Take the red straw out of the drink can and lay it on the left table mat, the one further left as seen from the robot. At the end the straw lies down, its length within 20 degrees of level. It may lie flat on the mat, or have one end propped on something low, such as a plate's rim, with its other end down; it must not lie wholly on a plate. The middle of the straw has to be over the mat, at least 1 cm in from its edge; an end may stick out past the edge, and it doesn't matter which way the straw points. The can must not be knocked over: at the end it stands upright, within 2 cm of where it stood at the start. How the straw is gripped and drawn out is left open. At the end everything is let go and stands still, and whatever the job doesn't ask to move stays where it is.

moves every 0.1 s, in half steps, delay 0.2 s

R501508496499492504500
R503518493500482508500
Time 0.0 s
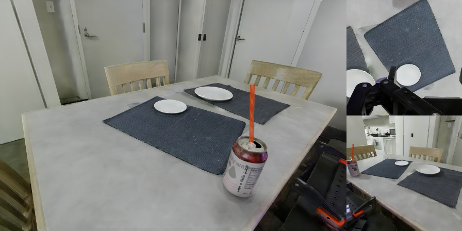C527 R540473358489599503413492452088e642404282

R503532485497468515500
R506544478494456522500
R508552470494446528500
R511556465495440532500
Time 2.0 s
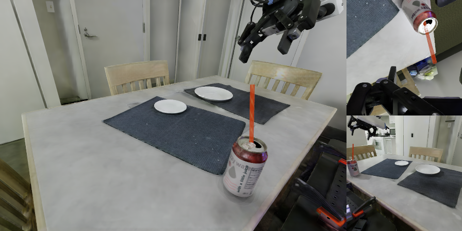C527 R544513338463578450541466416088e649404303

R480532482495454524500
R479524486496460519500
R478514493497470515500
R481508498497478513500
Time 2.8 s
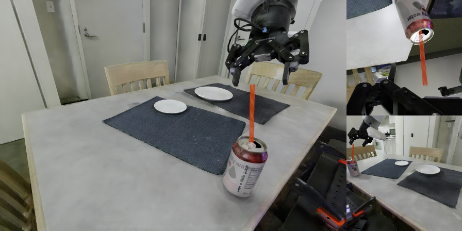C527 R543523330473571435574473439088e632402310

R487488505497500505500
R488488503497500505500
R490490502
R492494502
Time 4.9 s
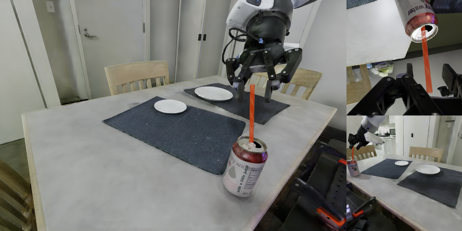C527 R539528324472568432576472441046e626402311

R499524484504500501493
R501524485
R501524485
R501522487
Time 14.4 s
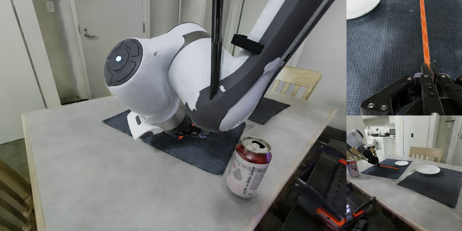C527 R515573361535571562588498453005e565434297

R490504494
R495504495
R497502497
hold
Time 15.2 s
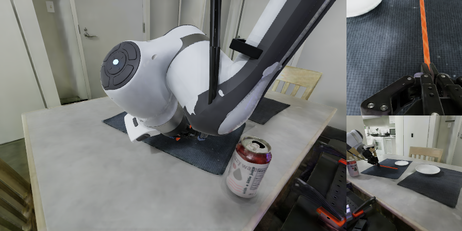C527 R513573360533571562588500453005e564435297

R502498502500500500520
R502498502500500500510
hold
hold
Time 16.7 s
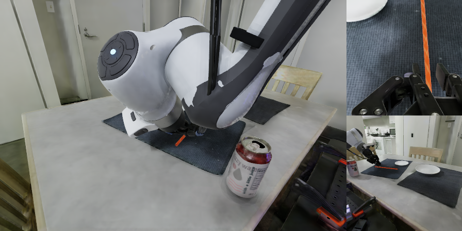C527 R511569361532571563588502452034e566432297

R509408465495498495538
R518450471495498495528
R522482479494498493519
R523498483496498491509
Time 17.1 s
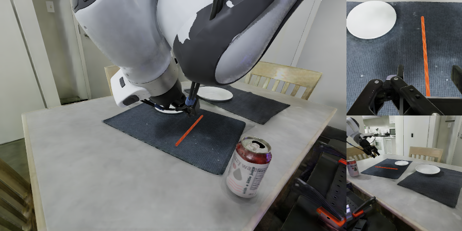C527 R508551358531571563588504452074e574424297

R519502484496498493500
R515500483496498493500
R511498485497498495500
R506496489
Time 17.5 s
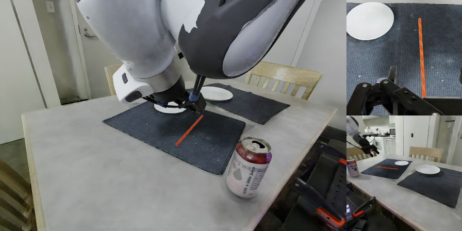C527 R510550358532571563588503452087e575423297

R504496491
R503496495
R503498497
hold
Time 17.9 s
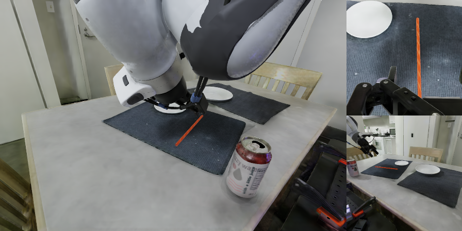C527 R510550356533570563589501454087e576422296

hold
hold
hold
hold
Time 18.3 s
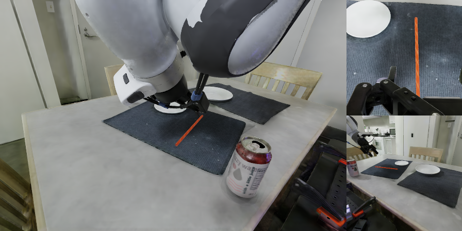C527 R511550356533571562588500453087e576422296

hold
hold
hold
hold
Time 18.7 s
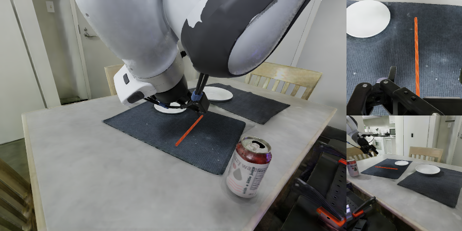C527 R511550356533571562588500453087e576422296

hold
hold
hold
hold
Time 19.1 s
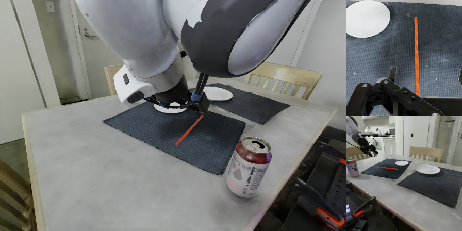C527 R511550356533571562588500453087e576422296

hold
hold
hold
hold
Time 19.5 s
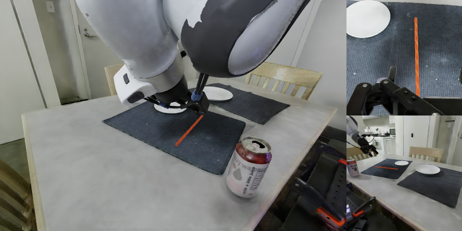C527 R511550356533571562588500453087e576422296

done
